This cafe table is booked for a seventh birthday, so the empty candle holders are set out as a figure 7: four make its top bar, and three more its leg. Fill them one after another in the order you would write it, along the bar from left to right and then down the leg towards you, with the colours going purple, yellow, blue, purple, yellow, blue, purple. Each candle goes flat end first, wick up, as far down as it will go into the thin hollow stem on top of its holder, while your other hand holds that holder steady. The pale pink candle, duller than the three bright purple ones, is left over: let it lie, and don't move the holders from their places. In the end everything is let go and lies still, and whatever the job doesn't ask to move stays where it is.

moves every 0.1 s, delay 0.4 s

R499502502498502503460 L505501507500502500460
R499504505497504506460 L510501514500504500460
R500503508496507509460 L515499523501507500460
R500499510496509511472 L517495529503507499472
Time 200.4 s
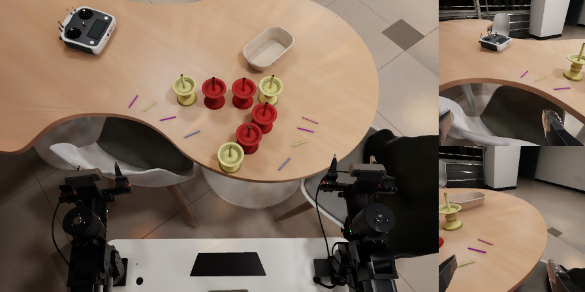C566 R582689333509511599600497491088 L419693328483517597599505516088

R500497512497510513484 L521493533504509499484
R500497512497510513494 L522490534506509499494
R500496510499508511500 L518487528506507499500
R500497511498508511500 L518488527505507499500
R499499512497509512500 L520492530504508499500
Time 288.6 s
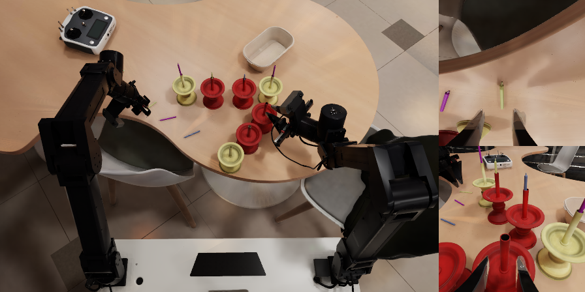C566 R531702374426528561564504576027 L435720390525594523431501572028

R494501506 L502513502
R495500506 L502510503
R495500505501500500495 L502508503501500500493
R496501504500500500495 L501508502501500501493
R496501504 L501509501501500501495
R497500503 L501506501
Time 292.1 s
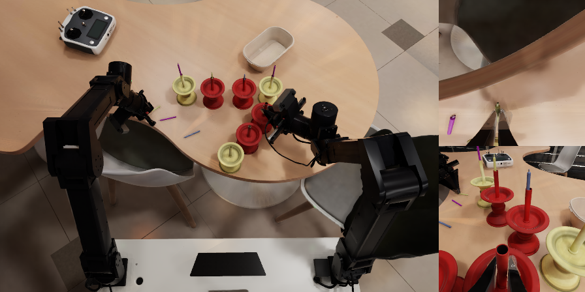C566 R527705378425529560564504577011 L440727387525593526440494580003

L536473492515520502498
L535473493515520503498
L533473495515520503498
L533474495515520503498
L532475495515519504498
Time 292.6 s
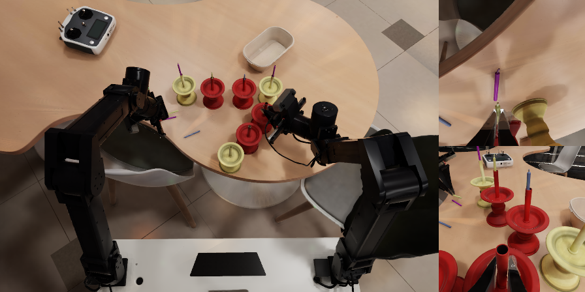C566 R527705378425528560564504577011 L456718381529590533468477592003

L532475495515519504498
L532475496516519504498
L531475496516518504498
L530476496516518505498
L529475497516518505498
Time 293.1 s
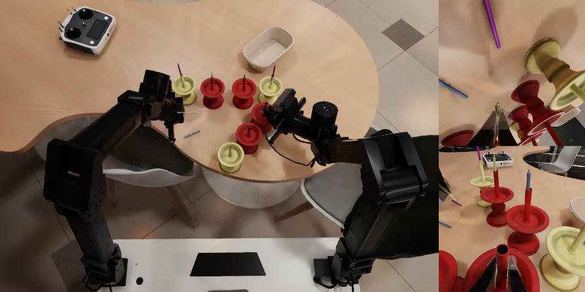C566 R527705378425528560564504577011 L469711378533586539495460592003

L528476498516518505498
L528476498517517505498
L528476498517517506498
L527475498518517506498
L526476498517517506498
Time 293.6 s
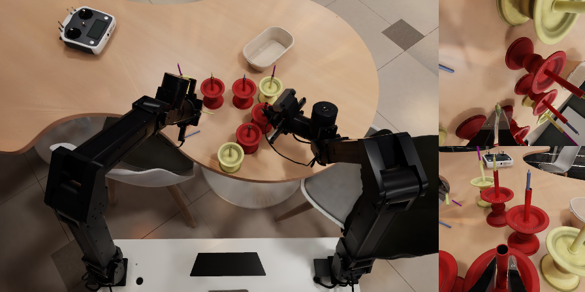C566 R527705378425528560564504577011 L485704375537580546526443578003

L526474500518517506498
L526475500518517506498
L526475501519516506498
L525476501519516506498
L525476501519515507498
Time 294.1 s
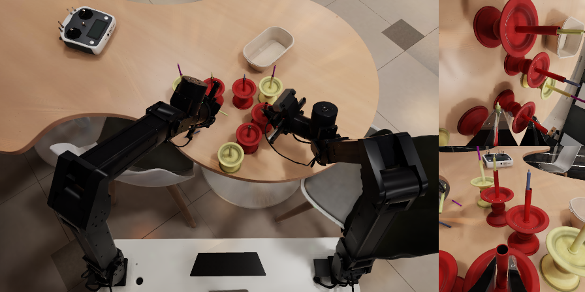C566 R527705378425528560564504577011 L496698373540575553551434555003

L524476502518515507498
L524478502518515508498
L523479502519515508498
L523479502519515508498
L522479503519514508498
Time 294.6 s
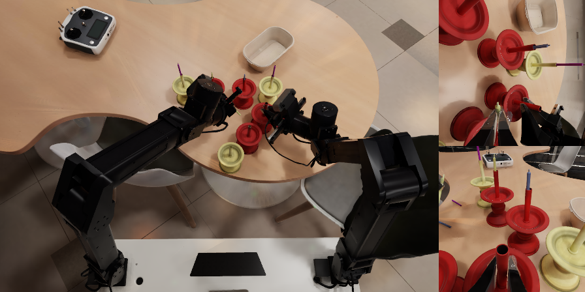C566 R527705378425528560564504577011 L507692372544568559570433525003

L522479504519514508498
L521479504520513509498
L520479504520513509498
L518479504520513509498
L517480504520513509498
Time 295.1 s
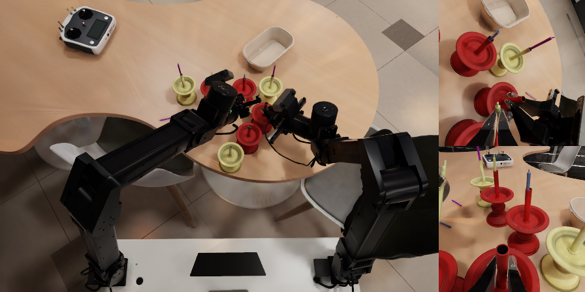C566 R527705378425528560564504577011 L515689371547561564581441497003

L516481504520513509498
L516481505520512509498
L515482505520512509498
L515483505520511509498
L511485504514508505498
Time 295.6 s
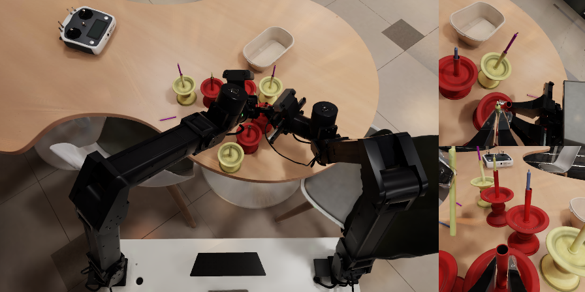C566 R527705378425528560564504577011 L523686372549553569587464466003

L510487503512506503498
L510487504511506503498
L511489504512506504498
L509489503510505502498
L507489502507504500498
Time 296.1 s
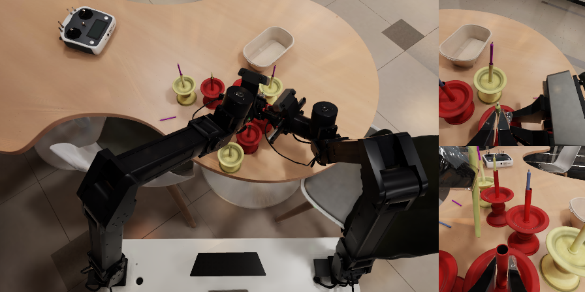C566 R527705378425528560564504577011 L527685374552546572584487448003

L505491501504502498498
L504492500503502498498
L503491500503502498498
L504489500503502497498
L504488500503502497498
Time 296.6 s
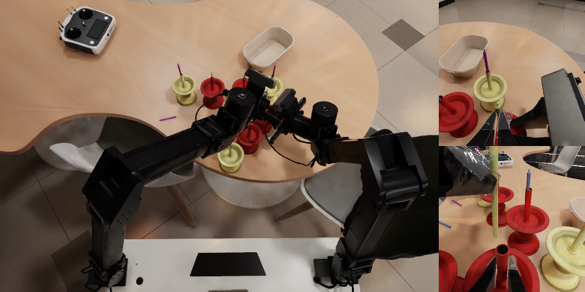C566 R527705378425528560564504577011 L529686375553543574582498443003

L504488500502502497498
L504489500502502498498
L503490499502502498498
L502492500
L501493500
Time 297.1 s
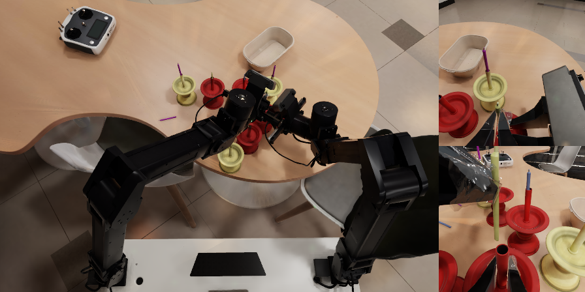C566 R527705378425528560564504577011 L529687375553542574582498443003

L500495500
L500497500
hold
hold
hold
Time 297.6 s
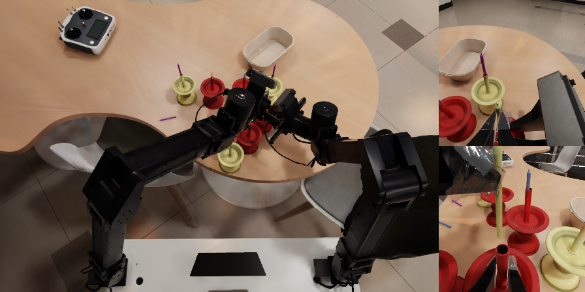C566 R527705378425528560564504577011 L530685375555540573581498441003

L501503500
L501506500
L501506500
L500509500
L500512500
L500511499
L500510499
L500508500
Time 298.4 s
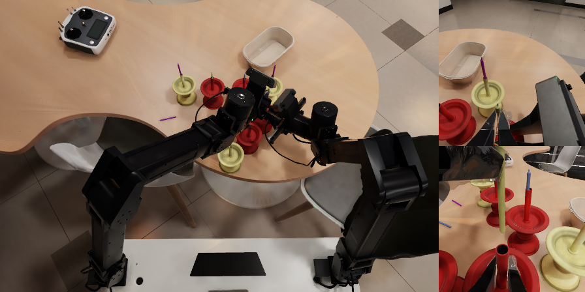C566 R527705378425528560564504577011 L531684375555538574581497441003

L500507500
L500508500
L500508500
L500506500
L500503499
hold
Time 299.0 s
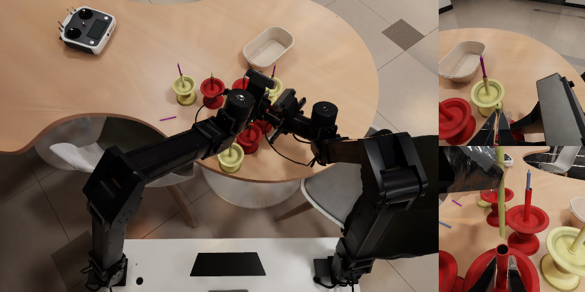C566 R527705378425528560564504577011 L531685375555538574581497441003

hold
hold
hold
L501501500
hold
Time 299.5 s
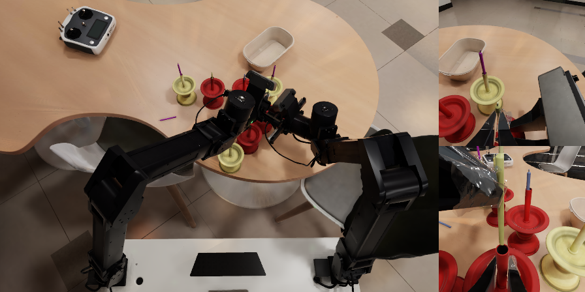C566 R527705378425528560564504577011 L531687375555540574581498441003

L501503499
L501504499
L501506500
L500508500
L500505501
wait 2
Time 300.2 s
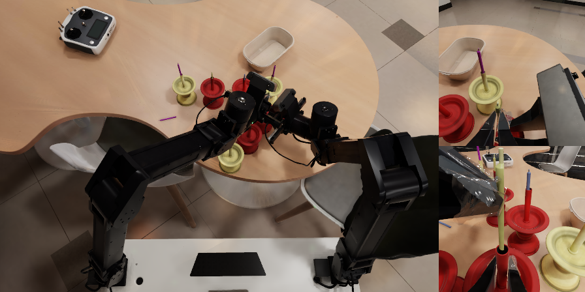C566 R527705378425528560564504577011 L531688375555540573581498441003

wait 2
L500503500
L500507500
L499509500
L499510500
L499508500
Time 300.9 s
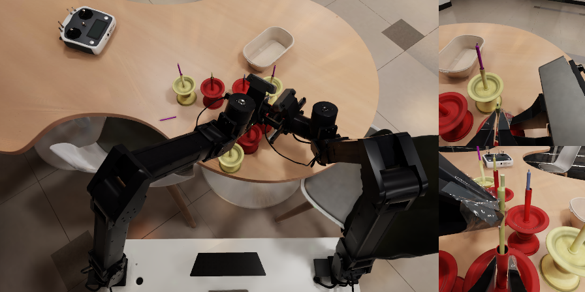C566 R527705378425528560564504577011 L531690375555540573581498441003

L499508500
L499509500
L499506500
L499504500
L499503500
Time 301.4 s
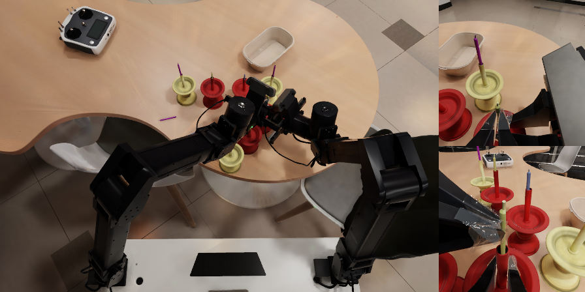C566 R527705378425528560564504577011 L531693375555539574581497441003

L499503500500499500518
L499503500499499500518
L499502500499500500514
hold
hold
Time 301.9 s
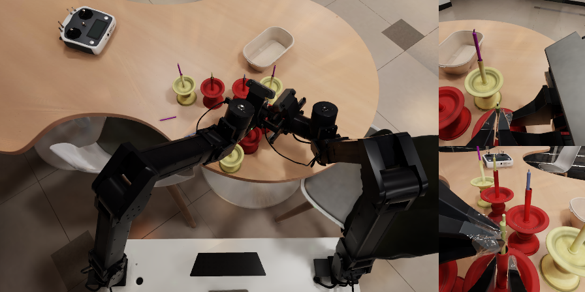C566 R527705378425528560564504577011 L531695375555539574581497441005

L500502499
hold
hold
hold
hold
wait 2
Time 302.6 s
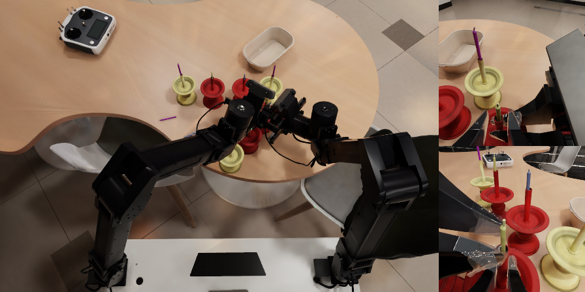C566 R527705378425528560564504577011 L531695375555539574581497441020

hold
L494497496494497497500
L488495492488495494500
L482493491484493491500
L481492491483492490500
L478497493483490490500
L478500492482490489500
L478501493482489489508
L477501494482489489508
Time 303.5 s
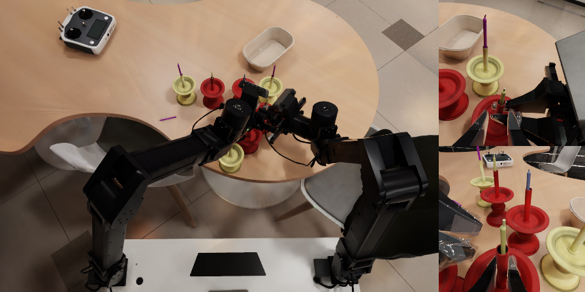C566 R527705378425528560564504577011 L527695372554546570583483447020

R500500500499500500518 L478501494483489490505
R500500500499500500518 L479502494483489490500
R500500500499500500514 L481502494483488490500
L481503494483487490500
R504499491500503500500 L481503495483487491500
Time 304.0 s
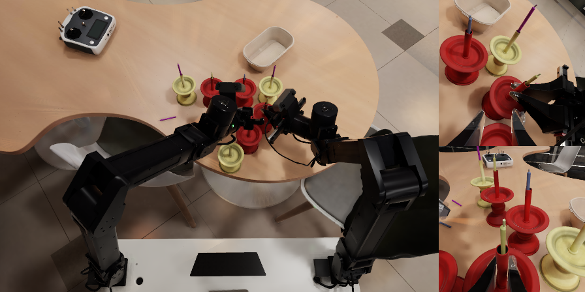C566 R527705378425528560564504577012 L517695368551556565586458470027

R508497484501506500500 L481504495483487491500
R505494476502509499500 L481504495483487492500
R500492472503510499500 L482504496483486492500
R493493470504511500500 L482505496483486492500
R491495470503512500500 L482504497484485492500
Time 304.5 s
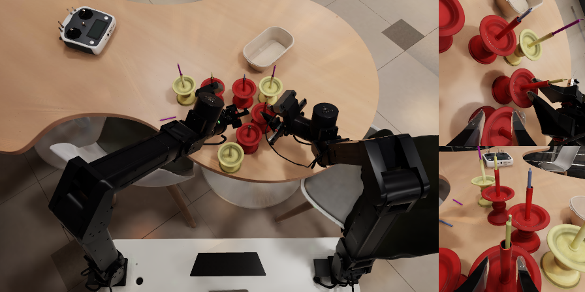C566 R528705375426529561565504576027 L508697366547565559581441500027

R487497474503513500500 L482503498484485493500
R484497478503513500500 L482504498484485493500
R482499487503512500500 L482505498484484493500
R482498495503511500500 L482507497485484494500
R491499501502508500500 L482507498485484494500
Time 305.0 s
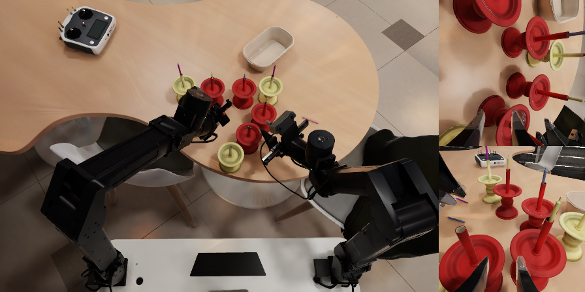C566 R526703361436528572575500567027 L499700365543574551569436534027

R499499502501505500500 L482508499485484494500
R503499503501503501500 L482509500485483495500
R502500502 L483511499485483496500
L483512498485483496500
L483511499485482496500
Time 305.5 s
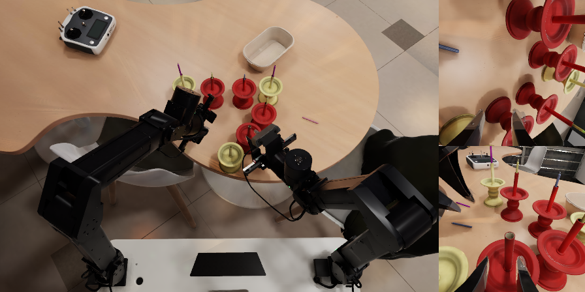C566 R518703355445526579581497558027 L491704364540581544553441561027

L484511500485482496500
L485511499485482497500
L487511499486482498500
L488511499486482498500
L488511500486481498500
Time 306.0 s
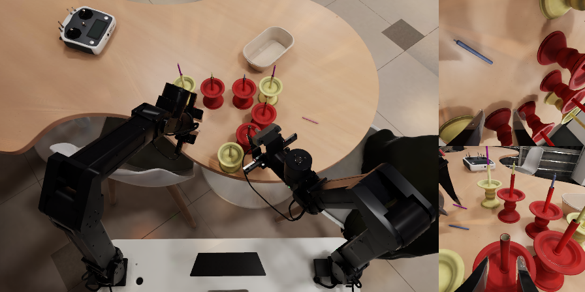C566 R519702356446525581583497556027 L482709364535587535526456586027

L489510500486481498500
L491509499486481499500
L492509499486481499500
L495506498491487500500
L495506498491488500500
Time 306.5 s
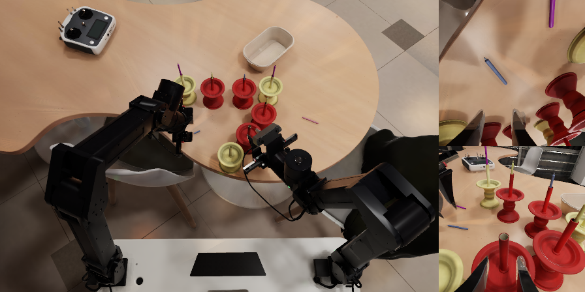C566 R519702356447525581583497556027 L475714365530592526498474596027

L495505499491487500500
L495506499491488500500
L494506498492488500500
L494506499492488501500
L494506499491488501500
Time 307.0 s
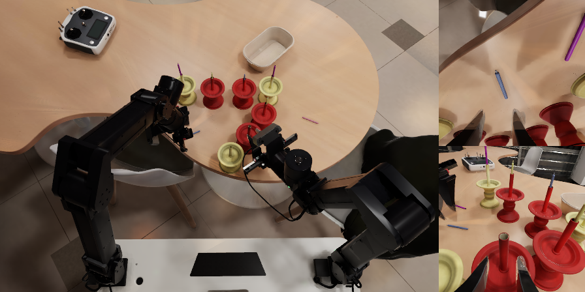C566 R519702356447525581583497556027 L473717366527595518474489596027

L496504498494493501500
L497502496497497500500
L499500497
L499500497
L499499498
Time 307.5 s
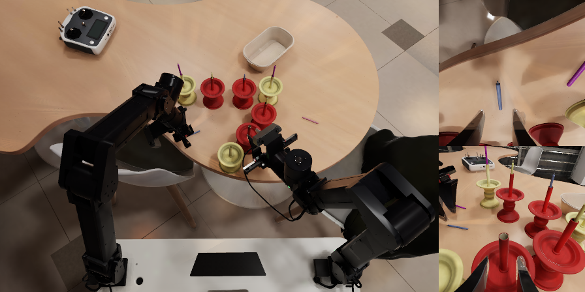C566 R519702356447525581583497556027 L470720367524596512458499591027

L499499498
L499499498
L499499498
hold
hold
hold
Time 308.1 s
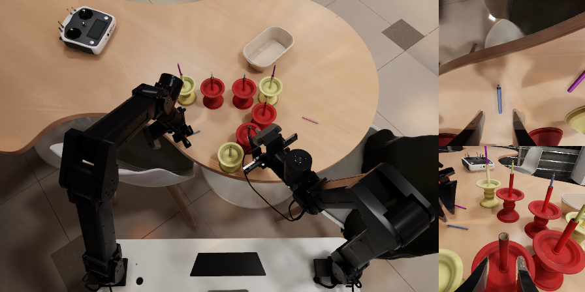C566 R519702356447525581583497556027 L470721366524596512456500590027

hold
R498501502 L500504500
R497502504 L501508500
R495502507 L501511501
R495501508 L502513502
R496501507 L502513501
R496501506500500500495 L502511501500500501493
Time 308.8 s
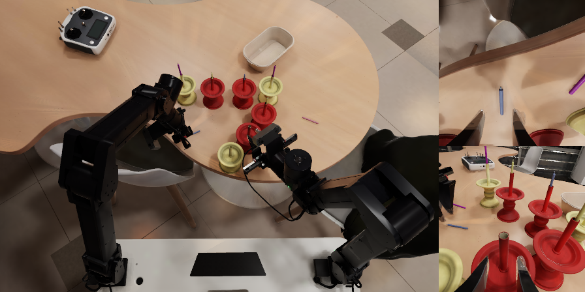C566 R519703356447525581583497555027 L470721365524597511456501590027

R496500506500500500495 L501510501500500501493
R497501505 L501511501500500500495
R498502503 L500511501
R499501502 L501509501
R499499502500500500477 L501506501500500500480
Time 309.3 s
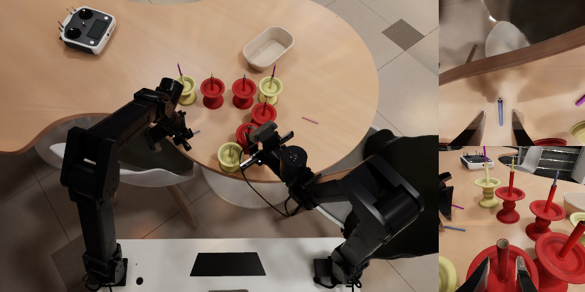C566 R517704359447525581583497555024 L470725365524596511456501590024

R499499502500500500477 L501505501500500500480
R499500501500500500489 L500505501500500501491
R500500501500500500490 L500505501
R500499501500500500490 L499505500
L499505501
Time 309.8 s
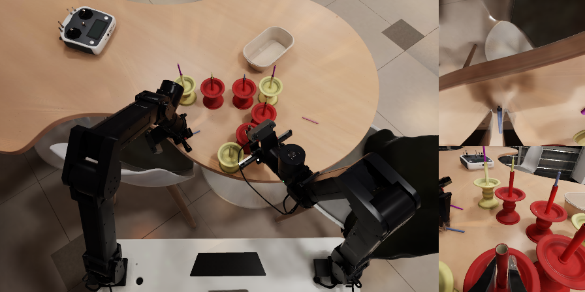C566 R516705360447526581583497555011 L470727366525596511456501590007

L499504501
L499504500
L498504499
L498504499
L498503499
L498503500
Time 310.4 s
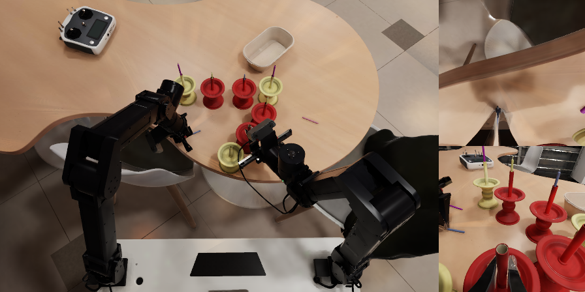C566 R516705360447526581583497555011 L470727366525596512456501590003

L498503499
L498503499
L498503499
L498503499
L498503499
L498503499
L498503499
L499501499501502502498
L500498499504505502498
L502495498507508503498
L504492498509511504498
L506489497511513503498
L508485497513515502498
L510481501515516502498
L512478504517517502498
L513479503517517502498
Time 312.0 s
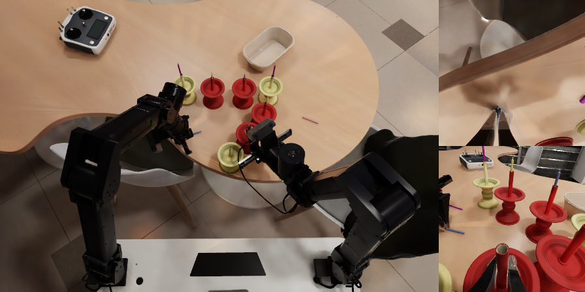C566 R516705360447526581583497555010 L471727366522596517464492593003

L513479502517517502498
L513478502518518502498
L513477502519518502498
L514476503519518502498
L515476503519518502498
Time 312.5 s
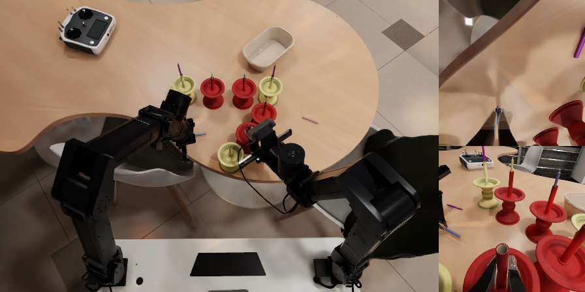C566 R516705360447526581583497555010 L475723364522593529485474595003

L515476503519518502498
L515476502519518502498
L515476502519517502498
L515475502519517501498
L515475502519517501498
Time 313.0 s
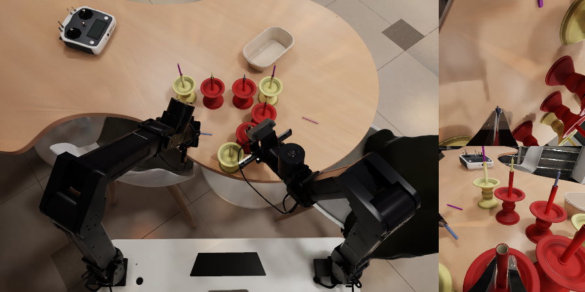C566 R516705360447526581583497555010 L481716363528585545514450585003

L516474502519518501498
L518474500519518501498
L518473500519518501498
L518473500519518501498
L518473500519518500498
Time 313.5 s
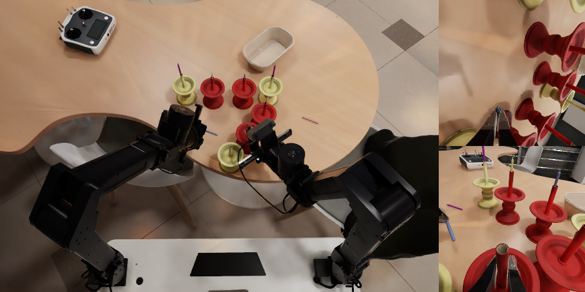C566 R516705360447526581583497555011 L485710362535576555534435567003

L518473498519519500498
L518473498519519501498
L518472498520519501498
L517473498520518501498
L517473497520518501498
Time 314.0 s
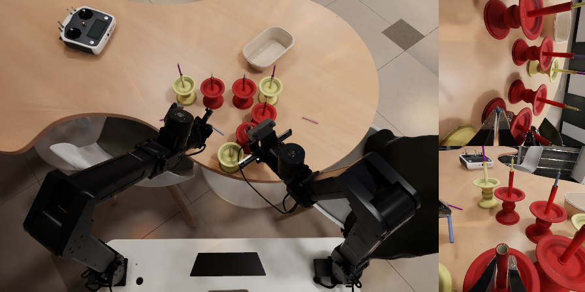C566 R516705360447526581583497555011 L492703361548563562553423537003

L517472497520519501498
L517472497520519501498
L516472497521519501498
L516473497521519501498
L515474497521519501498
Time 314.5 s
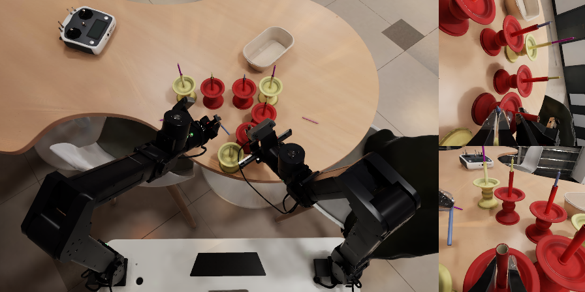C566 R516705360447526581583497555011 L497698360560552561562421507003

L514475497521518501498
L513475498521518501498
L513476498521519501498
L512477497521519501498
L512478496521519501498
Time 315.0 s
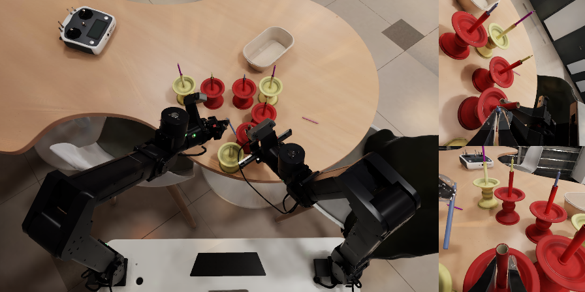C566 R516705360447526581583497555011 L504691358573541555562427471003

L512478496521518501498
L512479496521518501498
L511481496522518501498
L511484496522518502498
L511486496521518502498
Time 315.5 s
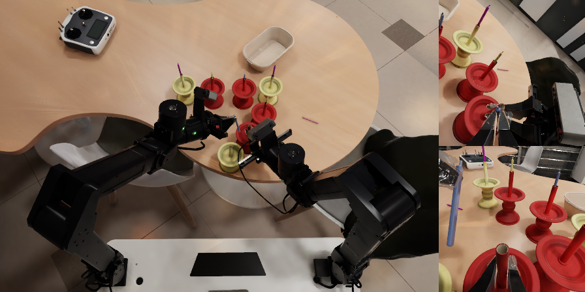C566 R516705360447526581583497555011 L508686357585532542553443437004

L511486496521518501498
L510488495521517501498
L509489495521517501498
L509490496521517501498
L508493496520516501498
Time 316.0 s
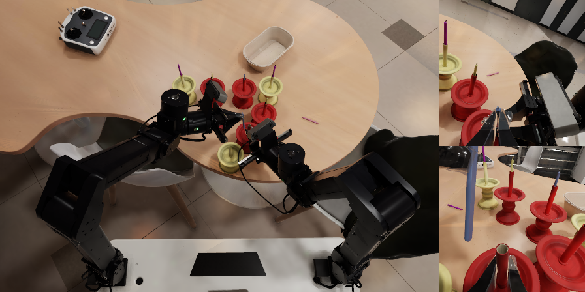C566 R516705360447526581583497555011 L513684356592527528536466413004

L507496496519516501498
L505494496514512500498
L502494496509507498498
L501494497505504497498
L501493497504503497498
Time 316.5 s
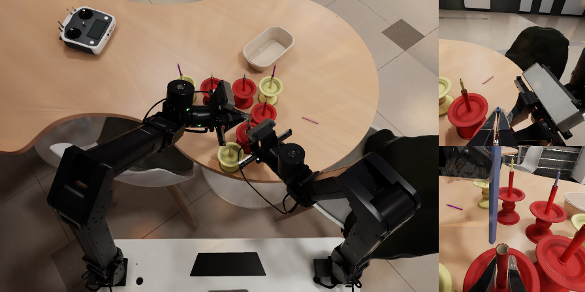C566 R516705360447526581583497555011 L516684356595527513516492402004

L501492497503503498498
L501491497503502498498
L501492497502502498498
L501491498502502498498
L500491498502502498498
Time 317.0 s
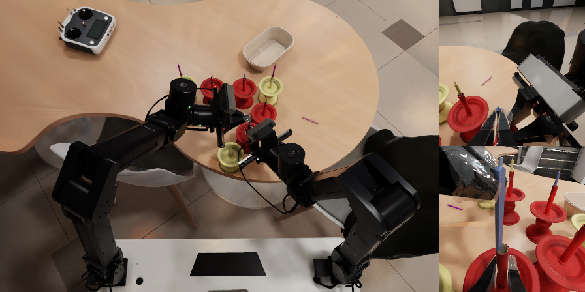C566 R516705360447526581583497555011 L517686355596527509510500400003

L500492498502502498498
L501493498
L501494500
L500495500
L500497500
hold
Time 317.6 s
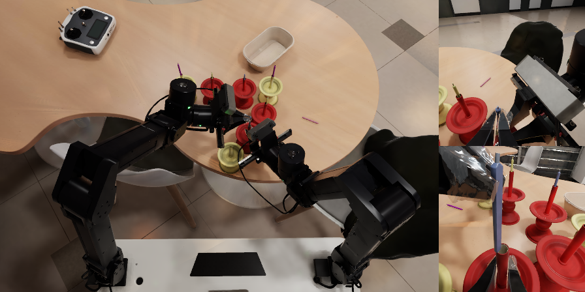C566 R516705360447526581583497555011 L517685355596526508508500400004

hold
hold
L500500502
L500500504
L499500503
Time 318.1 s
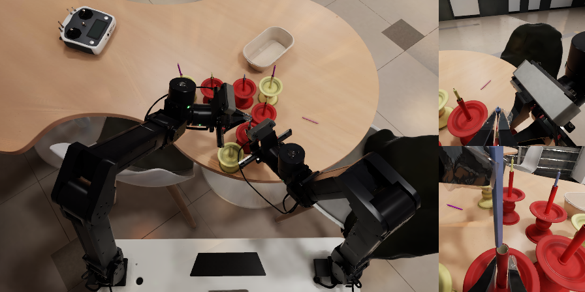C566 R516705360447526581583497555011 L517684355596525508508502400004

L499503502
L500504500
L500504500
L500505500
L500505500
L500504500
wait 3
